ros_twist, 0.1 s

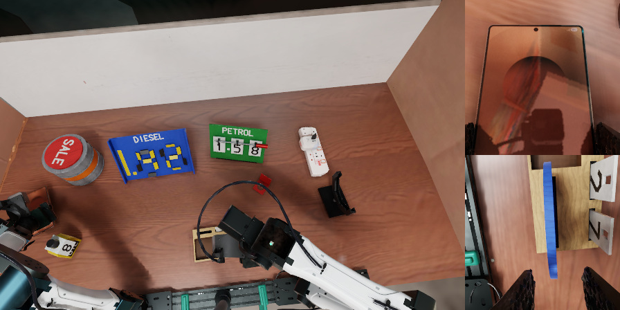R 128 -80 160, 9 18 -98, 100 2 10, 34. L 325 612 39, 65 27 -71, 38 -92 0, 77. Camera 49 -50 878, 45 -3 -89, -10 -99 -2

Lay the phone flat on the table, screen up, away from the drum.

right_twist: {linear: {x: 0.000, y: 0.000, z: 0.000}, angular: {x: 0.00, y: 0.00, z: 0.00}}
right_gripper: {position: 0.034}
left_twist: {linear: {x: -0.001, y: 0.002, z: -0.033}, angular: {x: 0.00, y: 0.00, z: 0.00}}
left_gripper: {position: 0.067}
